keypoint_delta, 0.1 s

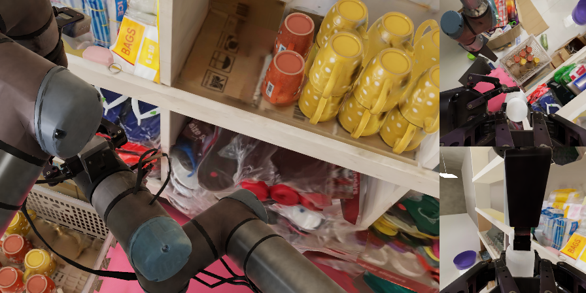R -201 707 406, -59 28 76, 79 0 61, 50. L -200 661 408, 0 100 0, -55 0 84, 37. Camera 854, 7 88 47, 100 -8 0

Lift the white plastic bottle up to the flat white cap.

R500500500531501524469500476 L500500500492499511508499489
